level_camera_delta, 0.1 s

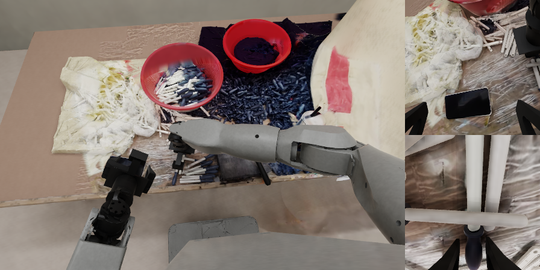R -77 826 301, 2 100 8, -98 0 18, 26. L -214 603 172, -8 63 77, 88 41 -24, 89. Base. Head -6 66. Camera 841, 0 91 41, 100 0 0

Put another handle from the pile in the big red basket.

R500500500500500500499 L500500500500500500499 B500500500
